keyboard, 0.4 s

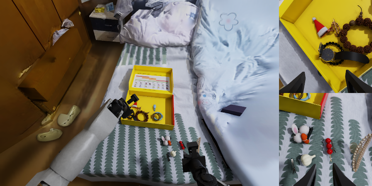R 233 742 180, -2 70 72, 99 -7 10, 24. L -88 740 441, 17 86 47, 61 29 -74, 59. Base. Camera 876, -1 80 60, 100 1 0

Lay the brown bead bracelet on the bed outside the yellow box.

R> a5 f2 s4 L> d35 f8 w5 k7 e14 j8 x15
